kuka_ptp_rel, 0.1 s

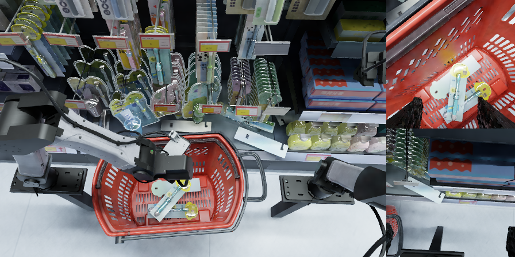R joints -22 62 93 -93 -10 -21, 188 -441 736, 48 0 -88, 2 -100 2, 94. L joints -90 111 59 -25 -26 -54, 76 37 413, 44 -20 -88, -52 -85 -6, 49. Camera -206 -25 1222, 45 0 -90, 3 -100 2

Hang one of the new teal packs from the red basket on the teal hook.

L: PTP_REL {A1 0.00, A2 2.84, A3 1.07, A4 0.77, A5 1.17, A6 0.16}
L: GRIP(49.8)
